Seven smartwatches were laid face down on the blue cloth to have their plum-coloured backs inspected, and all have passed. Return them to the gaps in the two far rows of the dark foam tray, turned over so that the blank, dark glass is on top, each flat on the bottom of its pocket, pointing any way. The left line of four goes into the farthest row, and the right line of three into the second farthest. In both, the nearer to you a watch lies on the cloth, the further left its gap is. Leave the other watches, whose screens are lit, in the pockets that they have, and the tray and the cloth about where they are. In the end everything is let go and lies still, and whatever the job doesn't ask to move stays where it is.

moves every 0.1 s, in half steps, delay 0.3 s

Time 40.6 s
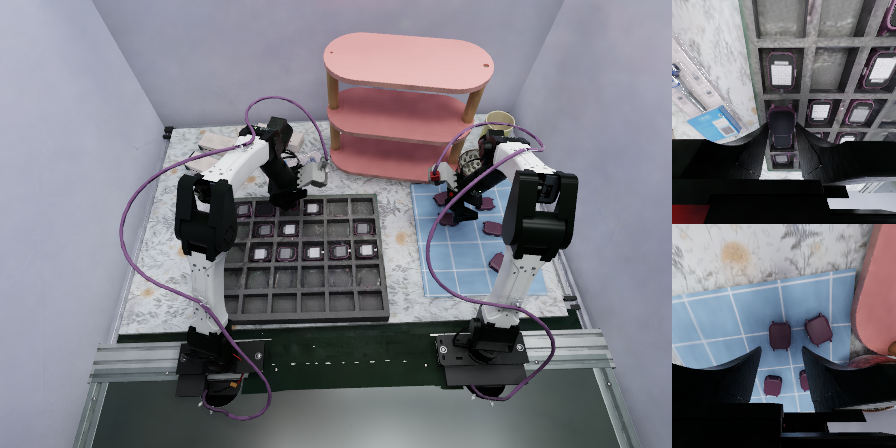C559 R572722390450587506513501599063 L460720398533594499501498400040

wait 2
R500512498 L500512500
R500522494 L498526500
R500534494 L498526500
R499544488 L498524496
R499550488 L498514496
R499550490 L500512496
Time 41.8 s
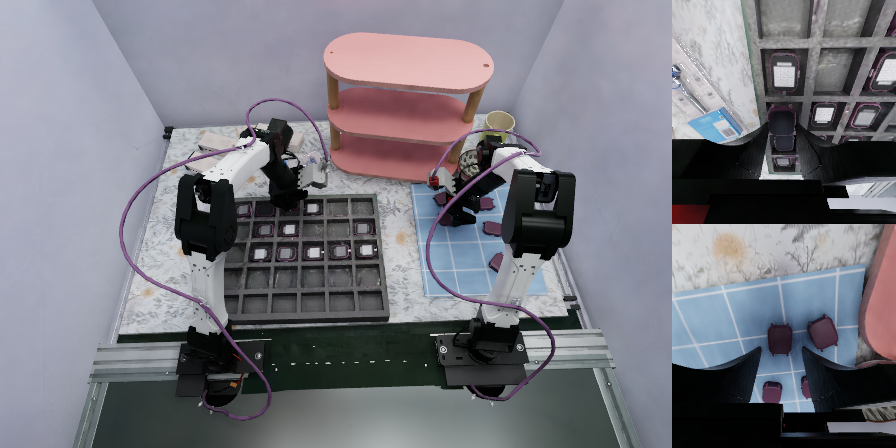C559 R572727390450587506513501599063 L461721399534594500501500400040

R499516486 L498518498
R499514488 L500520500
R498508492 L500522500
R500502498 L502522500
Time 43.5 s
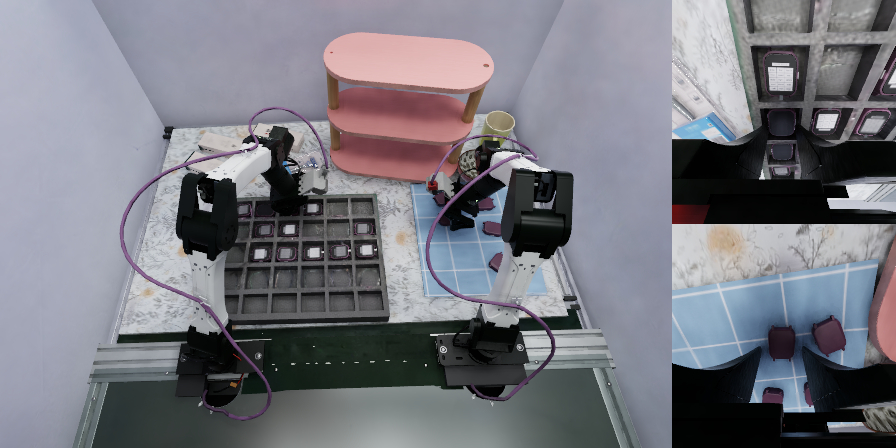C559 R572730389450587506513501599063 L460727398533594499501499400040

R500500500500500500466 L500500500500498500508
R500500502500500500474 L500500500500498500506
R500498500500500500490
R500498502502500500490
R500498502502500500490
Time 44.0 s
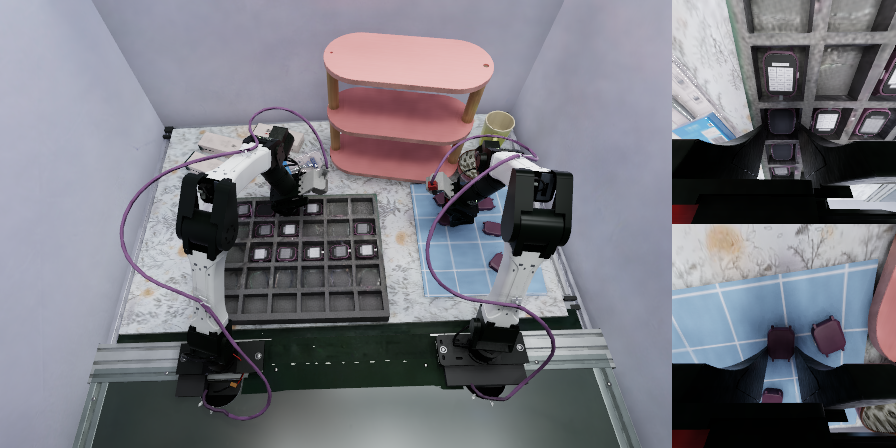C559 R572730390450586506513501599040 L460727398533594499501499400046

R497474490500502500490 L500488500
R493450478498504500490 L500476500
R486432469492516505490 L500454500
R480416463483528513490 L500432500
R470408462477540519490 L502408498513502489500
R464410464473544520490 L504394496523504477500
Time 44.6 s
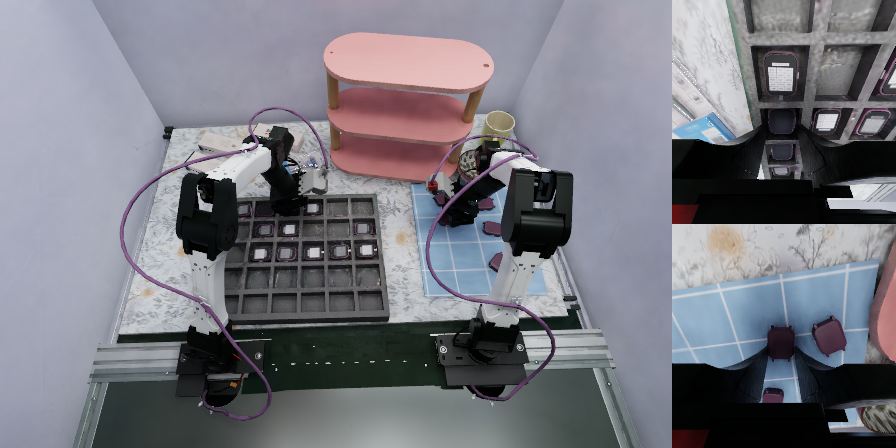C559 R572730389450586505513502599040 L460727398533594499501499400046

R458410467471546522490 L509386485534508468540
R454408469468548524490 L517378481542512461540
R446406471468546526490 L527380484549514455534
R440406470466546526490 L535390482551518453506
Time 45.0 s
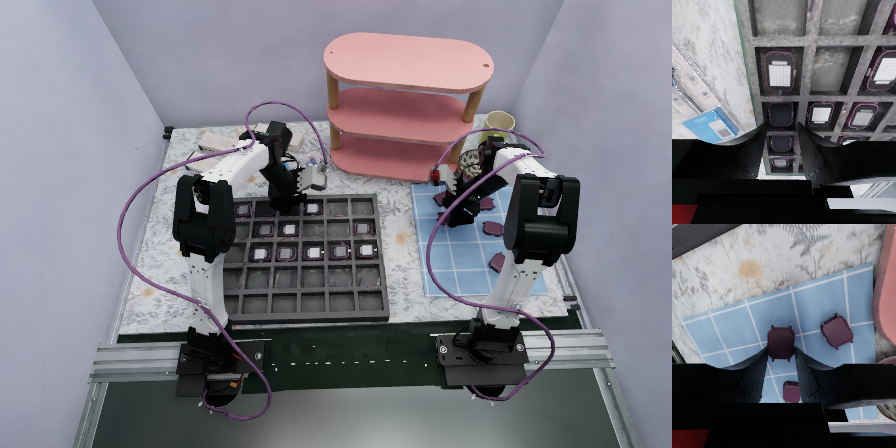C559 R568721384445583504526513596040 L460720396535594501501501400051

R436408470466544526490 L542400476551520453500
R434408470464544528490 L544404475551520453500
R431408474464542528490 L548404471553520453500
R429408476464542528490 L550402469553522451500
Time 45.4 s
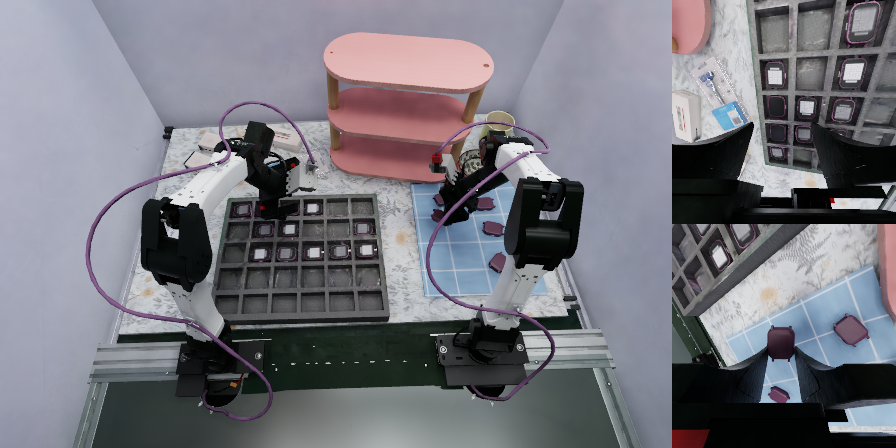C559 R562713380437578503542531585040 L461707390550585515499518402090

R427410478464540530490 L554404467555522451500
R425410477464538530490 L556404463555524451500
R425412479462538530490 L560408462553524453500
R423416479462536530490 L561410460553524453500
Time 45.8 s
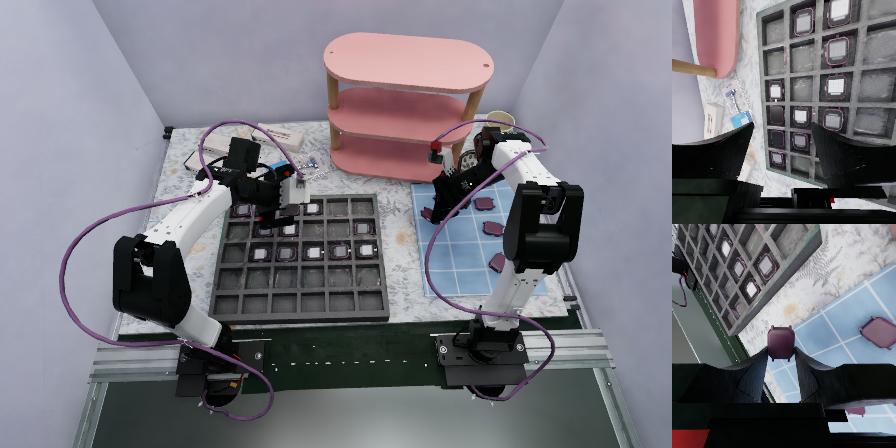C559 R553705377429571502552550570040 L465699383565571526498536407090

R423418481460536532490 L567412458551526453500
R423422483460534532490 L569416454551528453500
R425428483458532531490 L571412456551528453500
R425434485458532531490 L569408458553528453500
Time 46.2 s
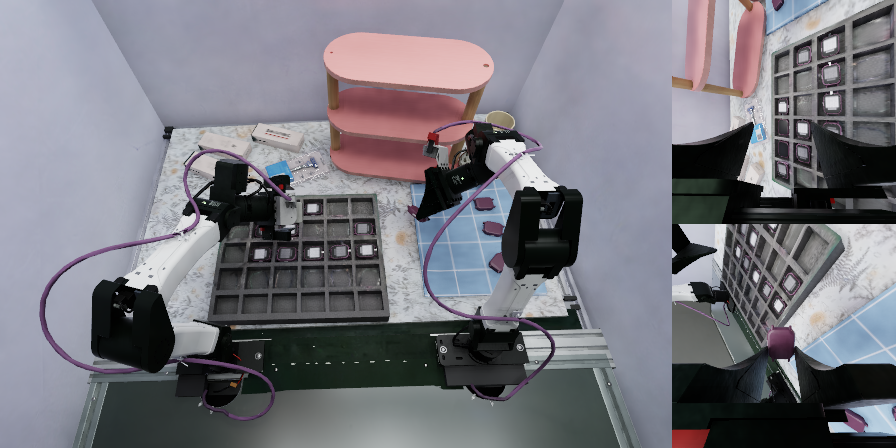C559 R543696373422562501554568550040 L470693376578552534500555417090

R425436489456530531490 L568404462553528453500
R426436491458528531490 L568402466555528455500
R428434498458528531490 L564404474553528457500
R430438500458526531490 L561404478553526457500
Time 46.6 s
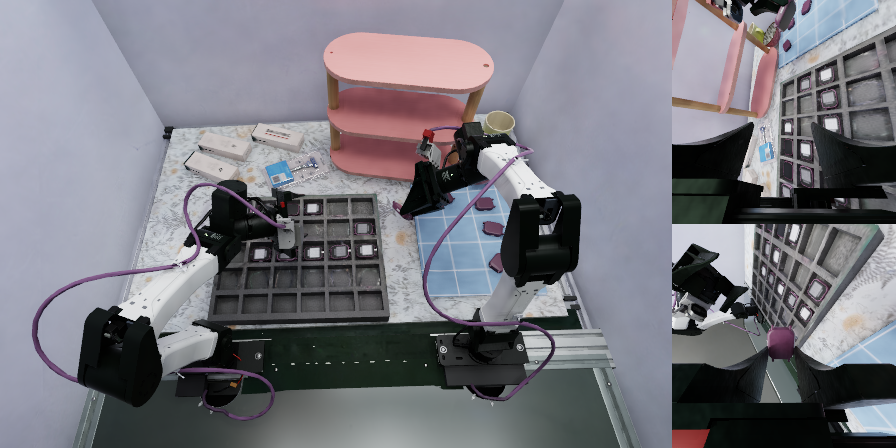C559 R532690370415552500551582527040 L478688368589531533503569428090

R434440502458524529490 L555414487550526461500
R436440506458522529490 L553426491548524463500
R439440508458522529490 L544434495544522467500
R441442508458520529490 L538436494544518469500
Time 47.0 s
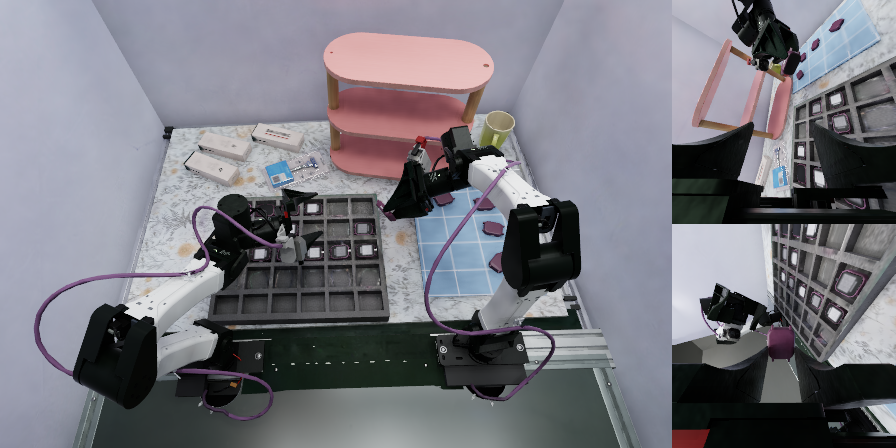C559 R522686368409542500542591501040 L486681365596509526508581442090

R441444512460518528490 L546442501536514476500
R445444517466516526490 L552448505527510482500
R457448517477512523490 L546452505521506487500
R475454514489510517490 L541450515519502487500
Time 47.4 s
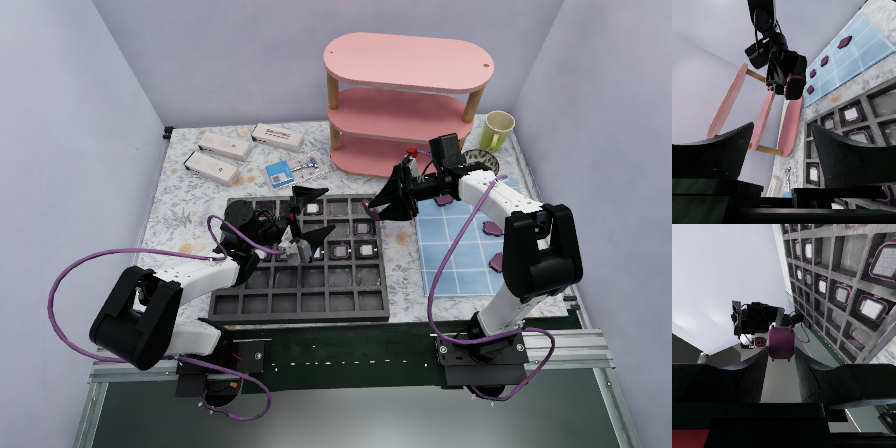C559 R513684368406533500532591474040 L493679366598495519513587452090

R489462511497506512490 L535448520519498487500
R496470508504504508490 L533456524517498489500
R496474504506502506490 L525460520513498491500
R498478502506502504490 L521460517515496491500
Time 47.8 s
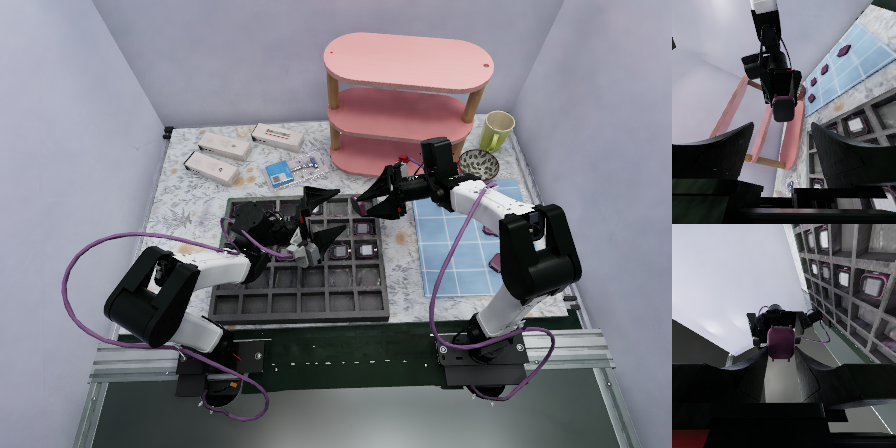C559 R507680369403526501523588459040 L499679366599492513513588455090

R498480502506502504490 L519462515515496491500
R498484500506502502490 L521466515515498491500
R500486498506502502490 L521470517515498491500
R500488496 L521468517515496491500
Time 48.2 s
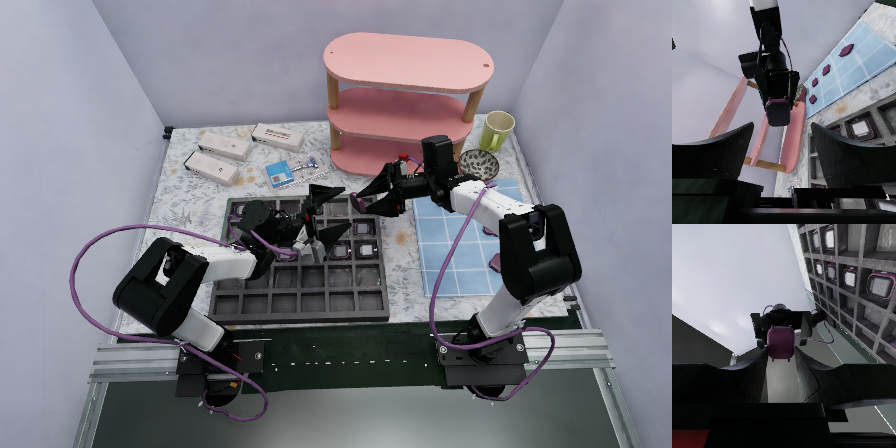C559 R507679370403524502521588458040 L502680367599491513514588455090

R500492498 L519462515517496491500
L515456513517498491500
R500504502 L513454513517498489500
R500506502 L511454513517498491500
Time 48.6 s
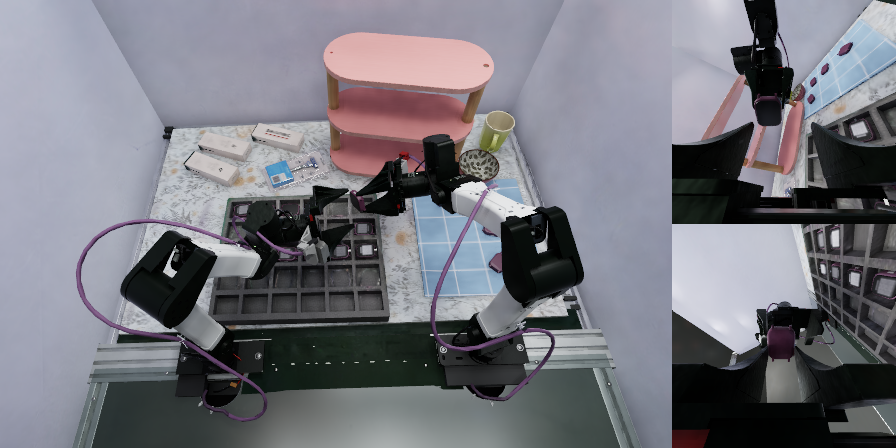C559 R507677370403522503519589460040 L503683368599492513513588454090

R500506502 L509456511515498491500
R500506502 L509456511515498491500
R500506502 L509456511515498491500
R500506502 L509460509514498493500
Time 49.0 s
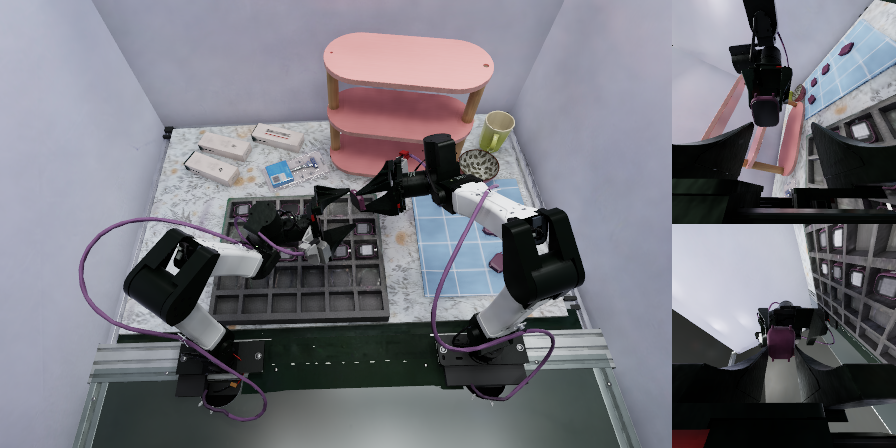C559 R507676370402522503519590460040 L504683368599491513514588455090

R500504502 L506474504508498495500
R500504502 L502490502
R500504502
R500504502
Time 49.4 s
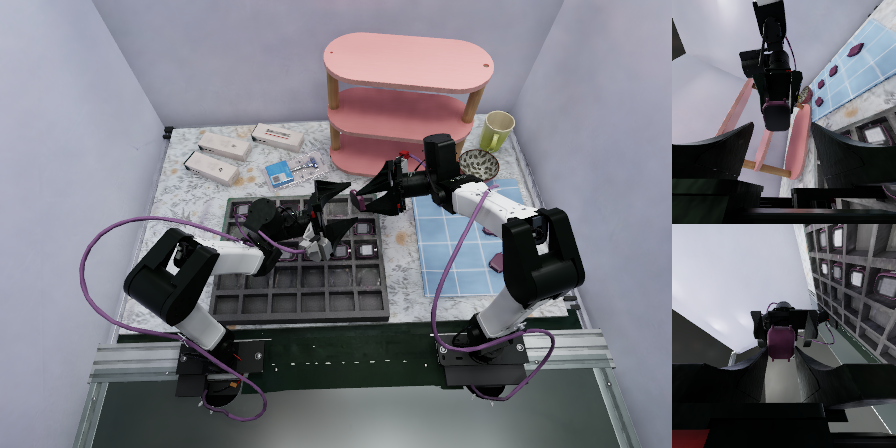C559 R507676370403522503519590460040 L505678370598487513517590460090

R500504502
hold
hold
hold
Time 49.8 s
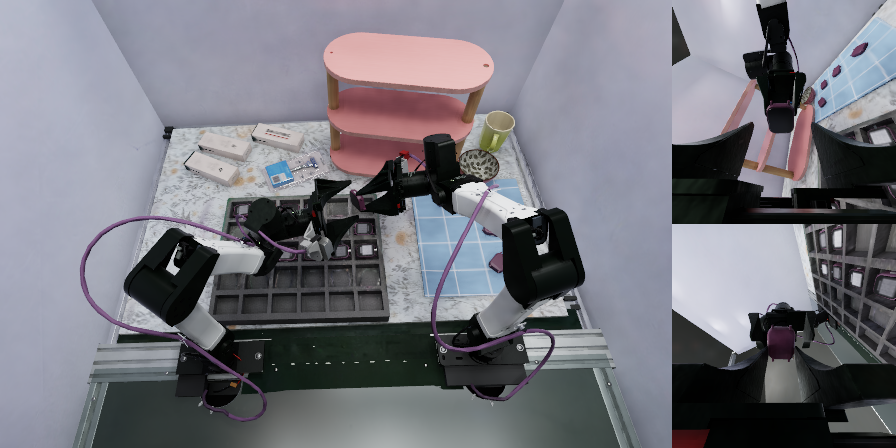C559 R507676370403522503519590460040 L505677370598486513518590461090

L500502500500500500460
L500502500500500500460
L500502500500500500460
L500502500500500500477
L500502500500500500481
L500504500500500502489
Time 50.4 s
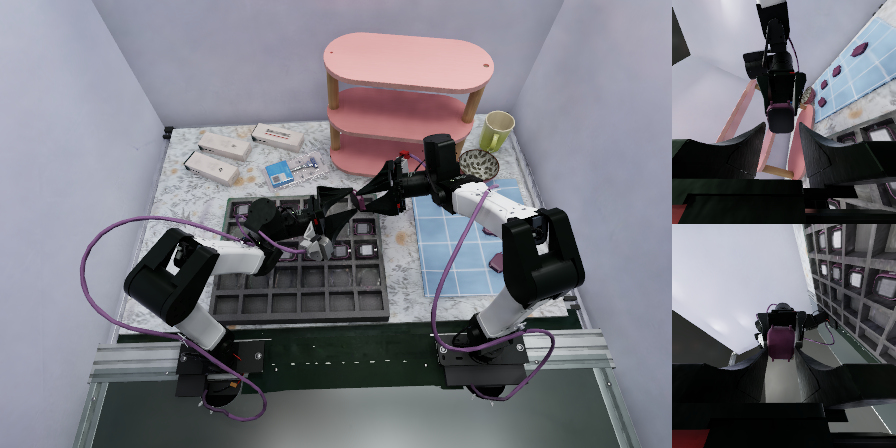C559 R507676370403522503519590460040 L505677370598486513518590461050

L500504500500500502489
L500504498500500502489
R500502500500498500525
R500502500500498500525
R500502500500500500522
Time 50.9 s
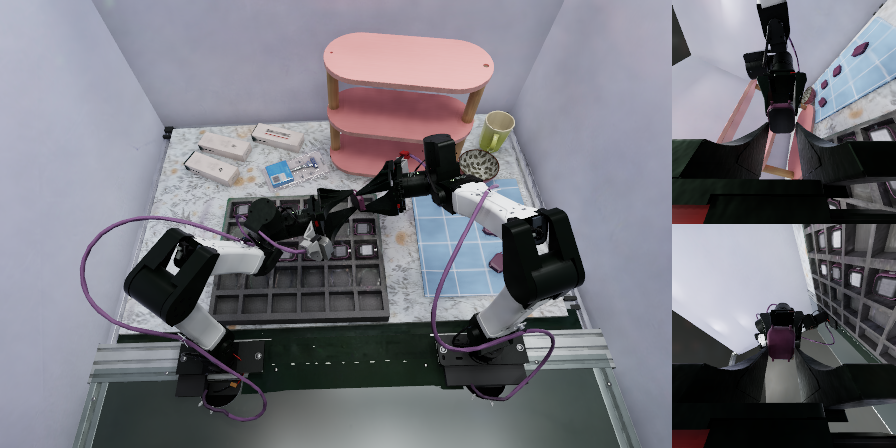C559 R507676370403523503519590460040 L505677370598486513518590461041

hold
R500496500
R500496500
R500496500
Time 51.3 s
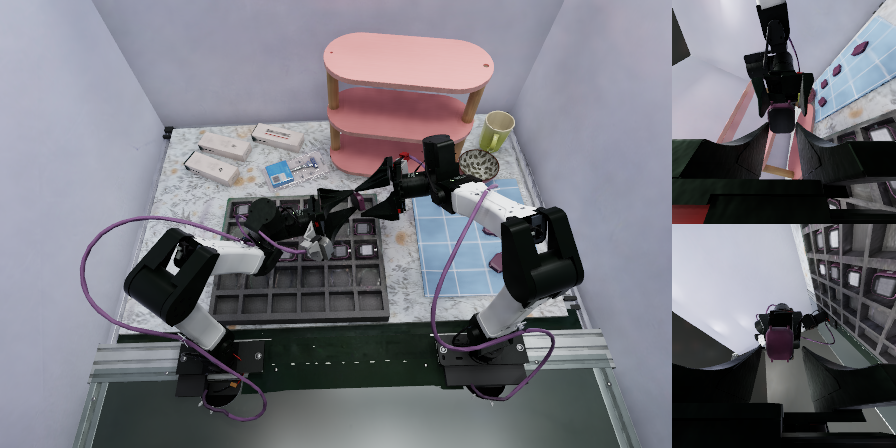C559 R507677370403523503520589459063 L505677370598487514518591461041

R524498507504504494500 L482500495494498504490
R549502513507510486500 L465502490487494509490
R573506515510520475500 L454506491477490517490
R591504518514528467500 L452512495468486524490
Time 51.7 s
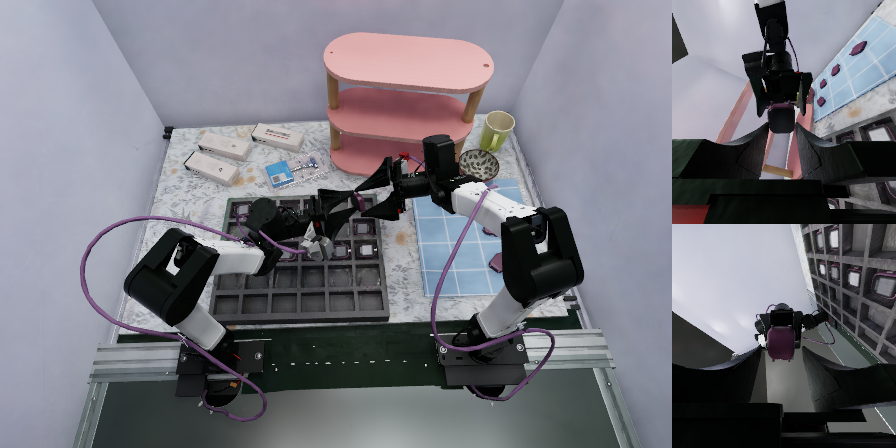C559 R507677370403523503520589459063 L505678370598488514517590461041

R598504506517530459500 L457530511460482530490
R600508496517530455500 L462552524452480535490
R576510495512522463500 L472548528460484530490
R579518491508520462500 L474542532464484528490
